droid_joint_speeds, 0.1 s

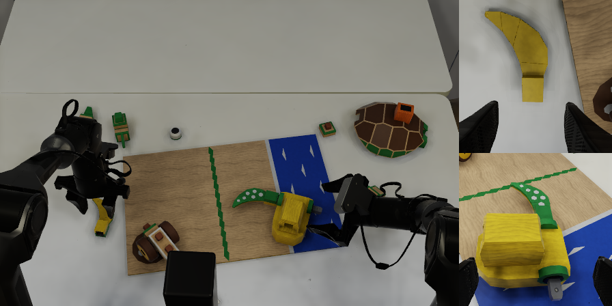R joints -10 104 -42 -98 -54 31, 332 -184 98, 34 76 -55, 94 -33 12, 86. L joints -8 106 -71 1 67 -2, 315 268 77, -14 2 -99, -10 -99 0, 49. Camera -239 -34 1082, 58 3 -82, 6 -100 0

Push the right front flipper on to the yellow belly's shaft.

[0.07, 0.24, -0.07, 0.03, -0.13, -0.04, 0.12, 0.00, 0.00, 0.00, 0.00, 0.00, -0.01, 0.52]
